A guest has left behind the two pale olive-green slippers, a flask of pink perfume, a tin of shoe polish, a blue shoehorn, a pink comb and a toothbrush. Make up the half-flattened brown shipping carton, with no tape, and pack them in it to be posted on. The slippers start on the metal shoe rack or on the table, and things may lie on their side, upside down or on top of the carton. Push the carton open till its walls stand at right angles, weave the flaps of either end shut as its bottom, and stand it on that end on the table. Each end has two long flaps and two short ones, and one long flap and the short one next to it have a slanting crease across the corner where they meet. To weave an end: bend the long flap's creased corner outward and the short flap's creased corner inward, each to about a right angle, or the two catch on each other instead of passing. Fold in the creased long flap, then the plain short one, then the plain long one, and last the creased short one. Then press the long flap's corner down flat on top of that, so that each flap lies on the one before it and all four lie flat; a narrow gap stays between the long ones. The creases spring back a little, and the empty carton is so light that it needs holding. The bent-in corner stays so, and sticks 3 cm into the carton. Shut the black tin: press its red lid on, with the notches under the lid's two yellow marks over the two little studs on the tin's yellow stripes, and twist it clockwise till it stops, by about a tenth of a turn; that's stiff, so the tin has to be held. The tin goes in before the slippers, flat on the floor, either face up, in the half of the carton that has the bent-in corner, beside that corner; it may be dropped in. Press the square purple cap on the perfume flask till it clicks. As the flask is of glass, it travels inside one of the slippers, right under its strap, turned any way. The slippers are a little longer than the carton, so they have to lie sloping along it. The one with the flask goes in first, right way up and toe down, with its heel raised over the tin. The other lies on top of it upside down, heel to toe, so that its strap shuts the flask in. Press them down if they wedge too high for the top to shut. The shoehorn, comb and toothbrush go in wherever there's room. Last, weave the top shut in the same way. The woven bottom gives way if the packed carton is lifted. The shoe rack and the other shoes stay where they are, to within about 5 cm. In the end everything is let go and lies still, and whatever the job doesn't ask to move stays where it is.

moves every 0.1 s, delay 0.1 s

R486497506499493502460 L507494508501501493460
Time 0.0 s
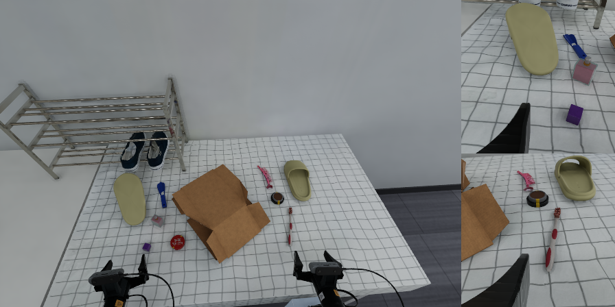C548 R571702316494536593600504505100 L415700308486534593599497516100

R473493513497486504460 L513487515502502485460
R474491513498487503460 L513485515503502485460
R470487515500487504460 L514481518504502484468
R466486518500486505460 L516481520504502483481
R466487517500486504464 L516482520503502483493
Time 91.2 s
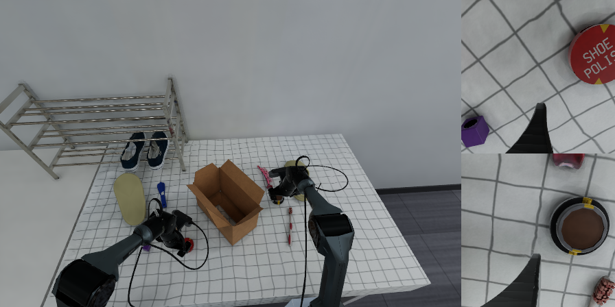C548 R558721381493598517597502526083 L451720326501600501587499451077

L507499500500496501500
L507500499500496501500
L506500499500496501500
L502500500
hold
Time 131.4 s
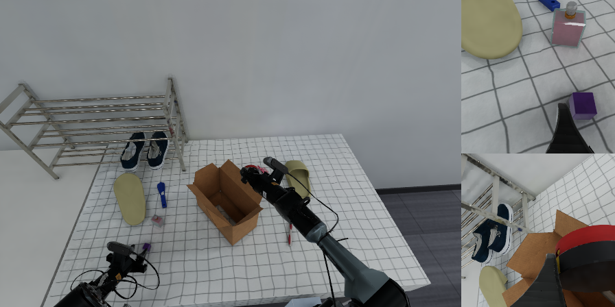C548 R516659367460546579574568498061 L416720323521559578596500474046

R502499501 L504499500
R502499501
R501498501
R501499501
hold
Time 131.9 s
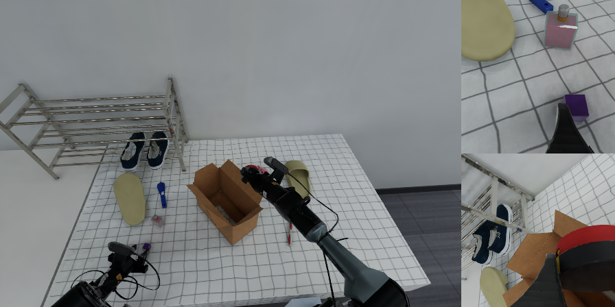C548 R517659367460546579573568497061 L418719323523558578596498473046

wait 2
R502502502495504504490
R503505503490507509490
R504509503485510512490
R504512501483511514490
R502513499482511515490
R501512499482511515490
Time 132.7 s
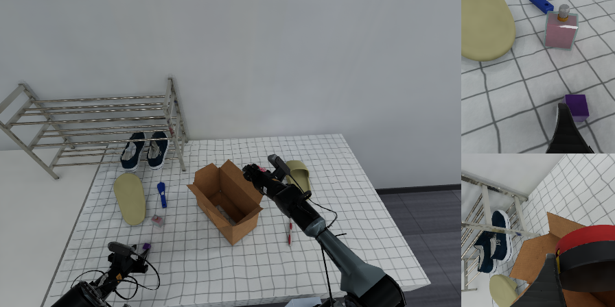C548 R518661368463554576561575476061 L418719323523558578596498473046

R500511498482511515490
R499511497481511515490
R498511495481511515490
R497511494481511515490
R496510493481511514490
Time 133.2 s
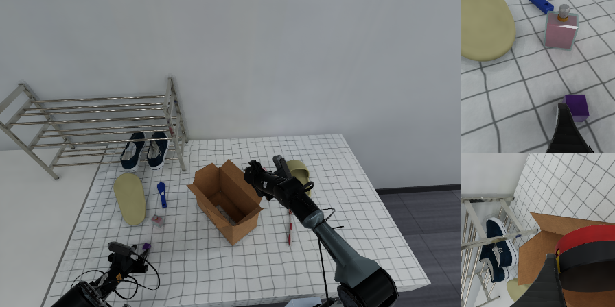C548 R518665368464565567540576449061 L418719323523558578596498473046

R496509493481511514490
R495509492481511514490
R494509491480510515490
R492510490480510515490
R492511490480510514490
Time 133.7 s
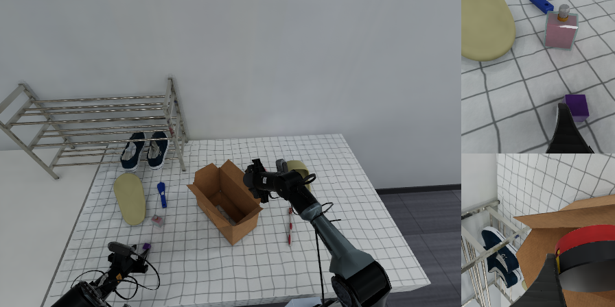C548 R516667366461573556517565426061 L418719323523558578596498473046

R491512489480510514490
R490513488479509514490
R489514488479509514490
R489515488479509514490
R489516488479510514490
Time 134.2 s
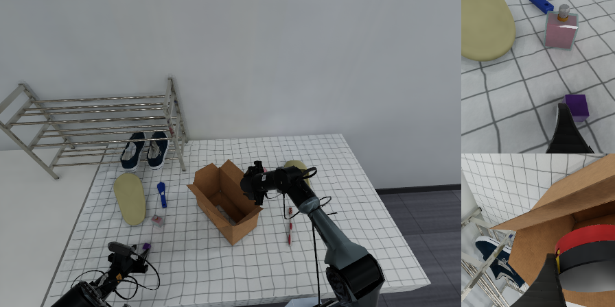C548 R513671363455579542496545411061 L418719323523558578596498473046

R489515487479510513490
R488515487478509513490
R488516486478509513490
R491517489482506509490
R494517491487504505490
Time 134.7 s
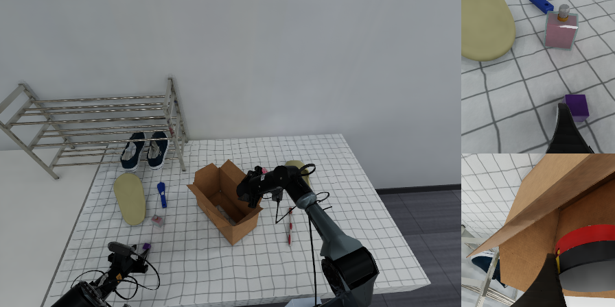C548 R509676360447580529477519405061 L418719323523558578596498473046

R496518492490501501490
R498517492491501500490
R498517492492500500490
R498516491492500500490
R498516491492500500490
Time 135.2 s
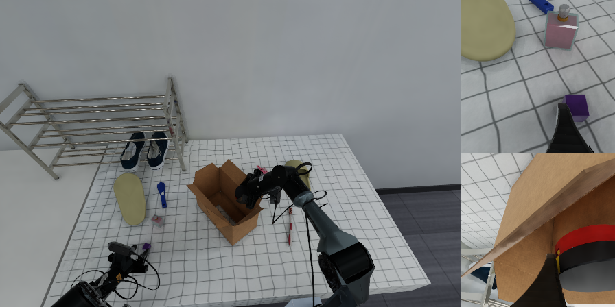C548 R509680360448582525476514404061 L418719323523558578596498473046

R498516491492500500490
R498513491493500500490
R498510491494500500490
R498507491495500500516
R498507491495499500516
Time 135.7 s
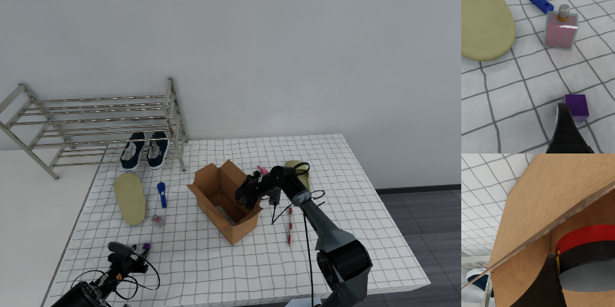C548 R509682360449583523475511404062 L418719323523558578596498473046

R498507491495499500513
R498507491496499500500
R498506493496499500500
R498504494497499500500
R498502496
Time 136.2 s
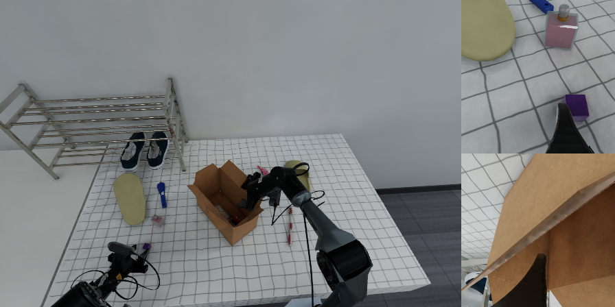C548 R509684358449583520475508404075 L418719323523558578596498473046

R499502499
hold
hold
hold
hold
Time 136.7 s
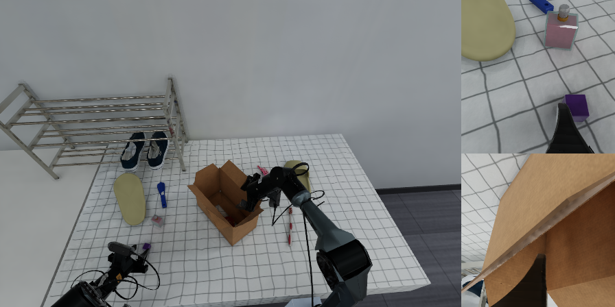C548 R509684358449584519476507403075 L418719323523558578596498473046

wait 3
R499484499506498502500
R499469499511496503500
R500469498515491501500
R500474498518487498500
R500480499519484495500
R500484499519483494500
R502486500519483493500
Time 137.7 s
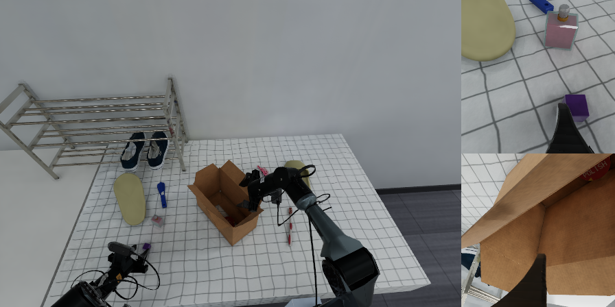C548 R508676356445580525493525403075 L418719323523558578596498473046

R503487500520483492500
R503488500520484491500
R503487499520484491500
R503487500520484491500
R504487500520483491500
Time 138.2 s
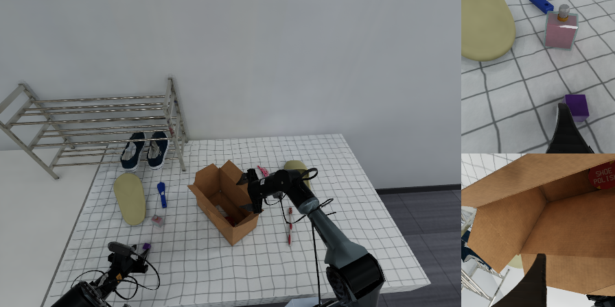C548 R509673354446579529518545413075 L418719323523558578596498473046

R504487500520483491500
R504487500520484491500
R503487500519484491500
R503488500519484490500
R503489499519483490500
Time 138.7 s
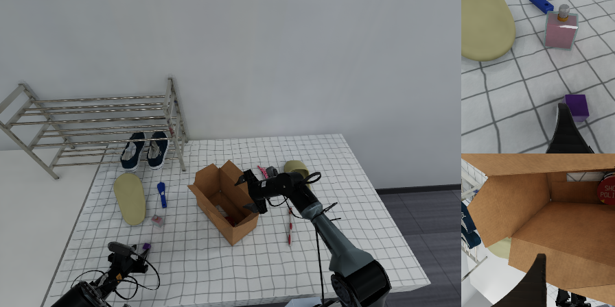C548 R509670352446577534542559431075 L418719323523558578596498473046

R504490499519483489500
R504492500519483489500
R504493500518483488500
R503495500517483488500
R503496500517483487500
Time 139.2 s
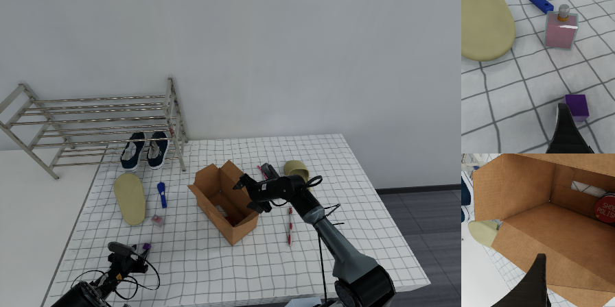C548 R510670351448578536564563456075 L418719323523558578596498473046

R504498500516482487500
R504499500516482487500
R504499500516482487500
R504499500515482487500
R504498501515482487500
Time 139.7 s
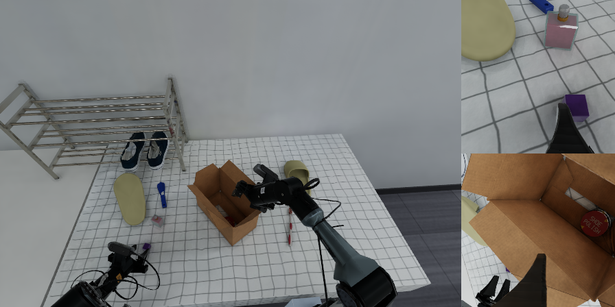C548 R511672349451580535581556485075 L418719323523558578596498473046

R504498501515482486500
R504499500515482486500
R504499499514482486500
R504499500514481487500
R504499500514481487500
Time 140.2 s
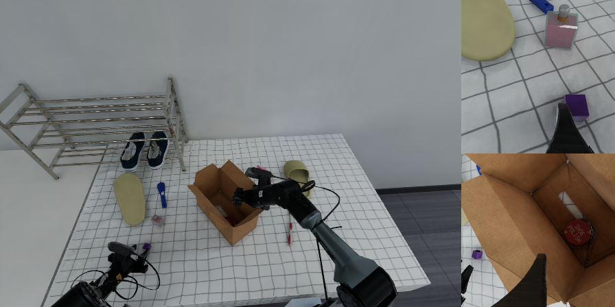C548 R512675348456582536590542514075 L418719323523558578596498473046

R504499499514481487500
R504498500513481487500
R504496502511487491500
R503494503508493495500
R503494503505497498500
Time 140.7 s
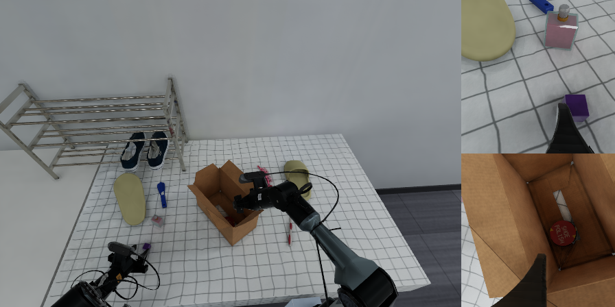C548 R513676347459584536589527537075 L418719323523558578596498473046

R502493503504499499500
R502493503504499499500
R502493503504499499500
R501494502503499500500
R500495502
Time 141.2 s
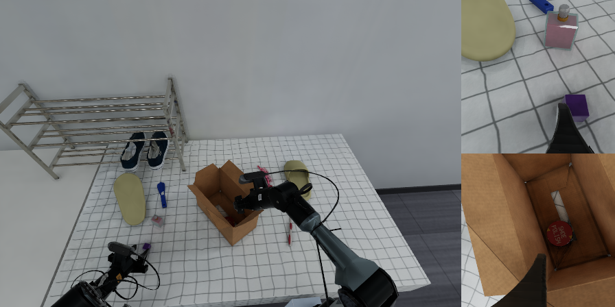C548 R514676347460584537589525539075 L418719323523558578596498473046

R500496502
R500497502
R499497502
R499497501
R499498501
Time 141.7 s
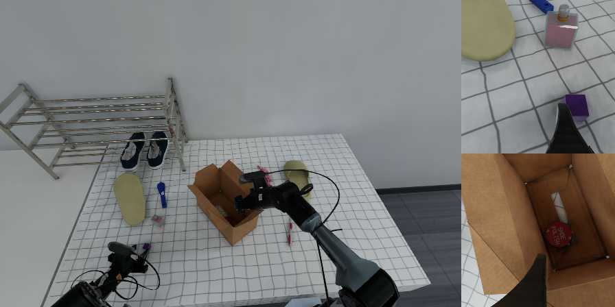C548 R514675347459583538588525540075 L418719323523558578596498473046

hold
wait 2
L501507507
L503513513
L502515516500499502500
L499513516500498502500
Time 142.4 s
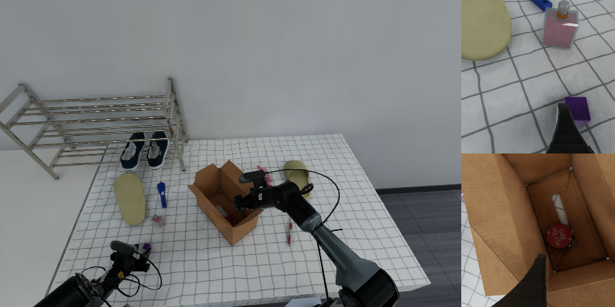C548 R514675348459583538588525540075 L419723326524558577596497472046

L499510513
L499509509
L500508506
L500508504
L500507503
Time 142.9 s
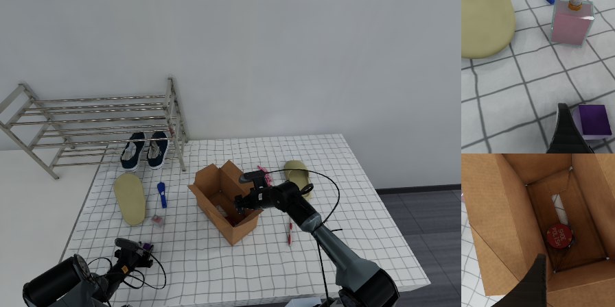C548 R514675348459583538588525540075 L418727329523559577596497474046

L500507503
L501506502
L501504502
L501501501
hold
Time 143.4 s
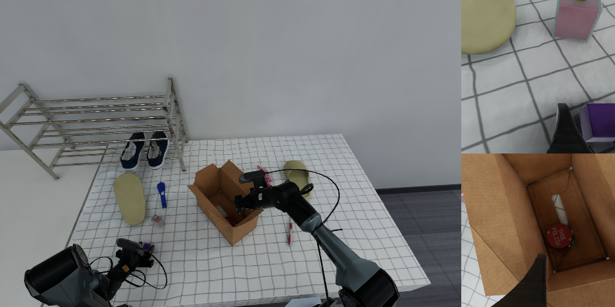C548 R514675348459583538588525540075 L418730330522559577597498474046

hold
hold
hold
L501500500501500500460
L501500500501500500460
L501500499500499500469
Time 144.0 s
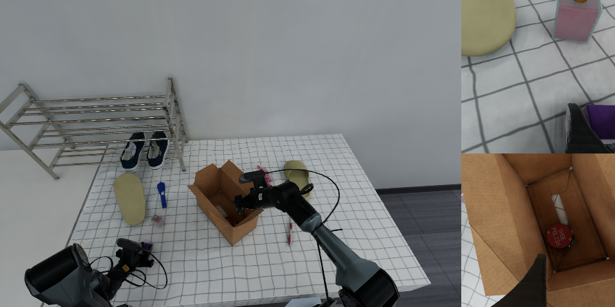C548 R514675348459583538588525540075 L418730331522558578596498474021

L501500499499499500479
L501500499499500500479
L500500499500500500479
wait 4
L501485499498502501490
L502469499497504503490
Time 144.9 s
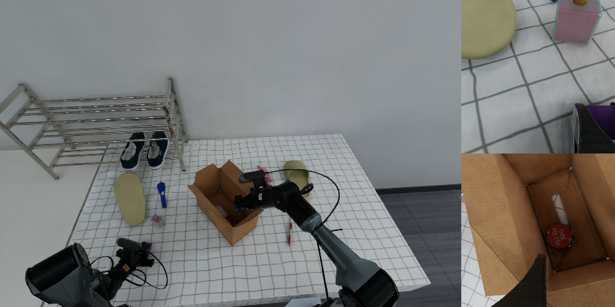C548 R514675348459583538588525540075 L418728331522558578596499474021

L504473497493508507490
L502485498490510511490
L495493501491510516490
L488494505493509520490
L483494511496507523490
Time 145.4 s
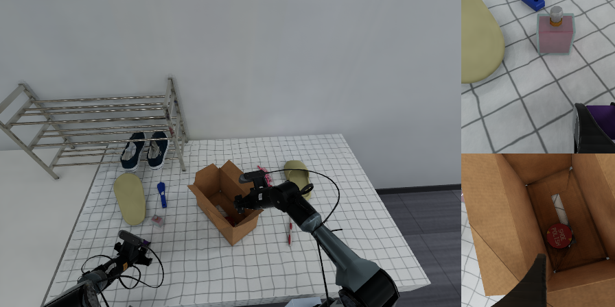C548 R514675348459583538588525540075 L419721330522569568591510460021

L480493515498506524490
L479494518500506524490
L480494520501506524490
L482495520500507525490
L483497519499508525490
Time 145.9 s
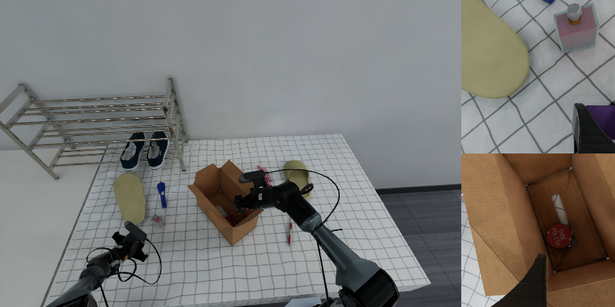C548 R514675348459583538588525540075 L413719335506576565578537449021

L485499517497507524490
L487500516496508524490
L489501514495508523490
L490501513494508523490
L492500511493508522490
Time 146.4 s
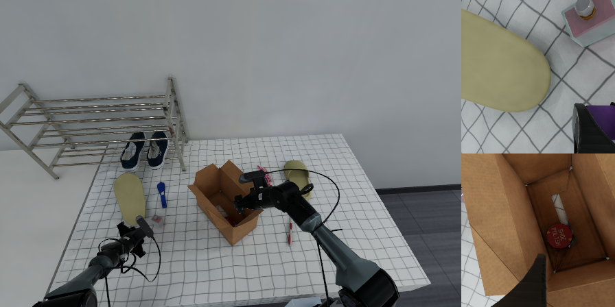C548 R514675348459583538588525540075 L410721340490579560557554438021

L494500509491509522490
L496501505489509521490
L498502503488508520490
L500502501488509520490
L501502499487509519490
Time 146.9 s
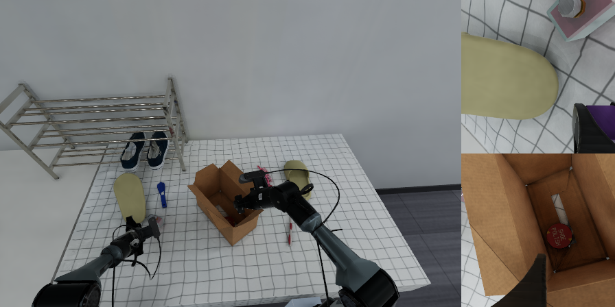C548 R514675348459583538588525540075 L410722342475582551529557423021

L503502497486509518490
L504502495486509518490
L505501493485510517490
L506501491484510517490
L507500489483510516490
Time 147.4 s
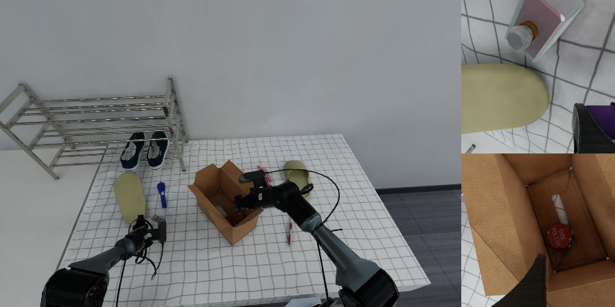C548 R514675348459583538588525540075 L412723339463584539504543410021

L509500488483509515490
L509499486483509514490
L510499485482510514490
L510498483481510514490
L510498482481510513490
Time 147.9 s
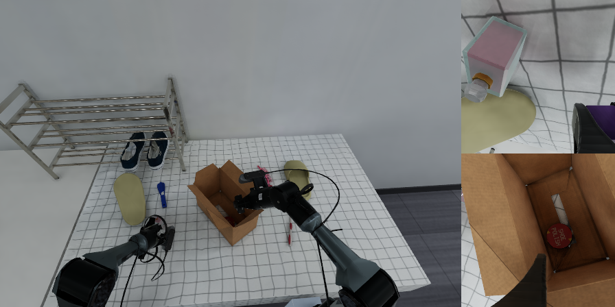C548 R514675348459583538588525540075 L417724334452584525484520403021

L509503484484508511490
L507507487487506508490
L505509491491504506490
L503509496494502504490
L501508498497501503490
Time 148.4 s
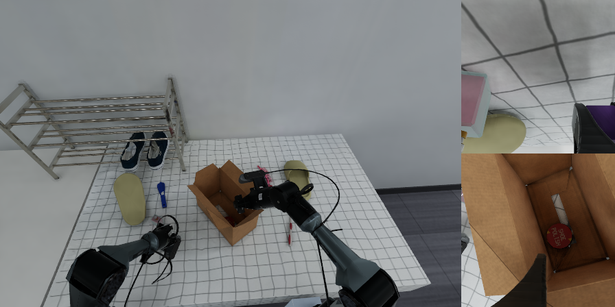C548 R514675348459583538588525540075 L420727329446583516474502403021

L500508500
L500508501
L500509501
L501508500
L500505500
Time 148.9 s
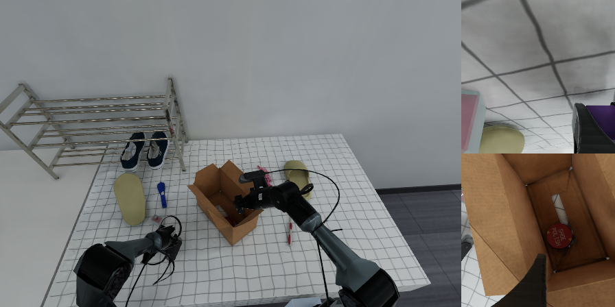C548 R514675348459583538588525540075 L420730328445582515474500403021

L500503500
L500501500500501501519
L500501500499500501519
L500501500499500501515
hold
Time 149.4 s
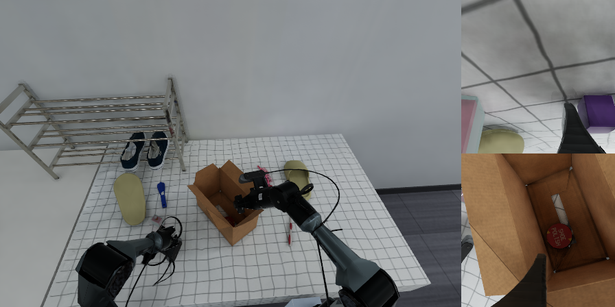C548 R514675348459583538588525540075 L420731328445582514474499403039

hold
hold
hold
hold
hold
hold
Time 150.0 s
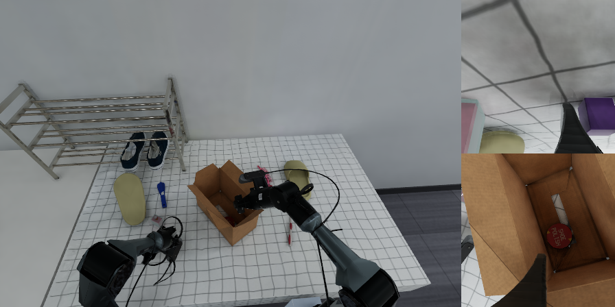C548 R514675348459583538588525540075 L420731329445582514474499403039

hold
hold
hold
L502480499500500499500
L504460497500499497500
L500449495501498491500
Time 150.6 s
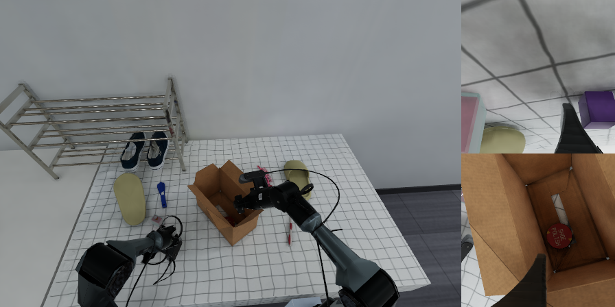C548 R514675348459583538588525540075 L420725329445582515474500403039

L494449493501497485500
L490459492499498481500
L489467492497499479500
L492486495494502479506
L495501498491503479506
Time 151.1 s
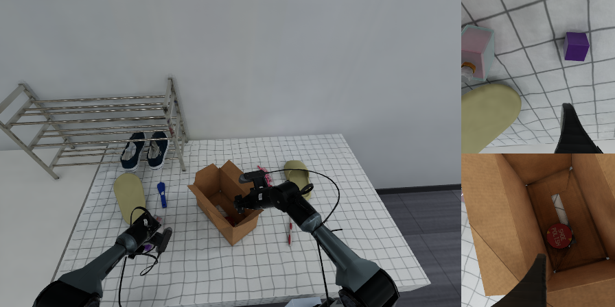C548 R514675348459583538588525540075 L417709326465593511478504403042

L497514504491504481500
L499518509492504482500
L499518510495503486500
L499515511498502488500
L498512511500501490500
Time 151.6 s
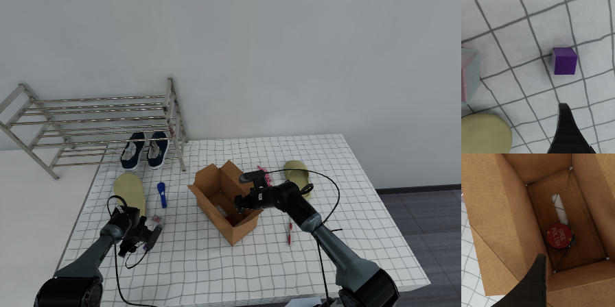C548 R514675348459583538588525540075 L415715326487599499474495404045

L498509510501500492500
L497508510501500493500
L497507509501500494500
L497507509501500494500
L497507509501500494500
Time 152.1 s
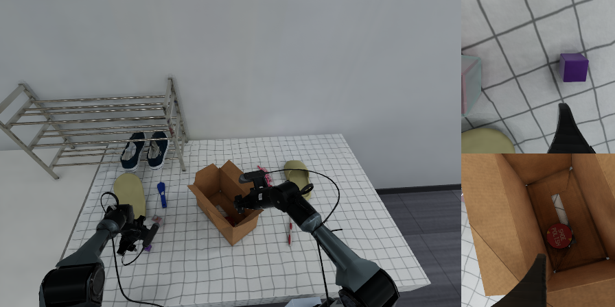C548 R514675348459583538588525540075 L413719328497600496473495404045

L498505509502499495500
L499503507503499497500
L499501506503499499500
L499500505
L499500504
